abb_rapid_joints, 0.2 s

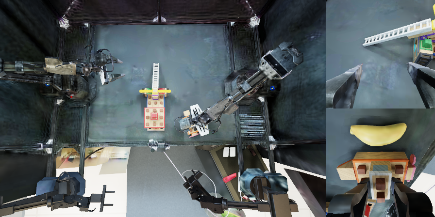R joints 37 1 32 -7 42 25, -212 -163 68, -9 25 -96, -96 -30 2, 31. L joints 8 -48 69 37 8 -40, 57 191 175, 20 -86 -47, -98 -22 0, 60. Camera -310 -5 1035, 19 -1 -98, -1 -100 1
T_ROB_R: MoveAbsJ [36.6,0.9,31.6,-6.9,41.9,24.6], vmax, fine, tool0;
T_ROB_R: g_MoveTo 30.9;
T_ROB_L: MoveAbsJ [7.8,-48.0,69.4,37.2,8.1,-39.7], vmax, fine, tool0;
T_ROB_L: g_MoveTo 60.2;

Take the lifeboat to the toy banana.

T_ROB_R: MoveAbsJ [36.8,1.9,32.4,-7.7,40.3,25.3], vmax, fine, tool0;
T_ROB_R: g_MoveTo 19.4;
T_ROB_L: g_MoveTo 59.8;
